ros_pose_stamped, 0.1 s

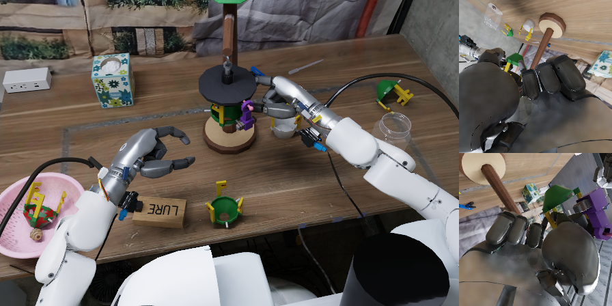R 497 15 301, 22 86 -46, -97 25 0, 7, tips -69 -146 229, -69 -162 230, -35 -137 137, -14 -139 133, 0 -145 126. L 400 158 263, 14 -80 -58, 99 13 6, 35, tips -82 136 216, -81 183 217, -43 145 119, -22 148 117, -5 154 112. Camera -173 166 968, 61 -11 -78, -17 -99 0
right_pose: {position: {x: 0.4966, y: 0.0147, z: 0.3013}, orientation: {x: -0.524, y: 0.675, z: 0.319, w: 0.411}}
right_gripper: {position: 0.0069}
right_thumb: {thumb_x: -0.0693, thumb_y: -0.1458, thumb_z: 0.2292}
right_index: {index_x: -0.0690, index_y: -0.1623, index_z: 0.2296}
right_middle: {middle_x: -0.0348, middle_y: -0.1369, middle_z: 0.1371}
right_ring: {ring_x: -0.0140, ring_y: -0.1390, ring_z: 0.1332}
right_little: {little_x: 0.0003, little_y: -0.1449, little_z: 0.1260}
left_pose: {position: {x: 0.3998, y: 0.1583, z: 0.2629}, orientation: {x: 0.597, y: 0.657, z: -0.282, w: 0.363}}
left_gripper: {position: 0.0351}
left_thumb: {thumb_x: -0.0820, thumb_y: 0.1365, thumb_z: 0.2160}
left_index: {index_x: -0.0811, index_y: 0.1827, index_z: 0.2166}
left_middle: {middle_x: -0.0428, middle_y: 0.1449, middle_z: 0.1191}
left_ring: {ring_x: -0.0223, ring_y: 0.1482, ring_z: 0.1175}
left_little: {little_x: -0.0053, little_y: 0.1541, little_z: 0.1121}

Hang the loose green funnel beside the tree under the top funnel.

right_pose: {position: {x: 0.4964, y: 0.0150, z: 0.3016}, orientation: {x: -0.524, y: 0.674, z: 0.320, w: 0.410}}
right_gripper: {position: 0.0000}
right_thumb: {thumb_x: -0.0697, thumb_y: -0.1452, thumb_z: 0.2295}
right_index: {index_x: -0.0686, index_y: -0.1616, index_z: 0.2293}
right_little: {little_x: 0.0003, little_y: -0.1449, little_z: 0.1259}
left_pose: {position: {x: 0.3852, y: 0.1561, z: 0.2285}, orientation: {x: 0.575, y: 0.671, z: -0.290, w: 0.369}}
left_gripper: {position: 0.0347}
left_ring: {ring_x: -0.0222, ring_y: 0.1482, ring_z: 0.1176}
left_little: {little_x: -0.0053, little_y: 0.1542, little_z: 0.1121}
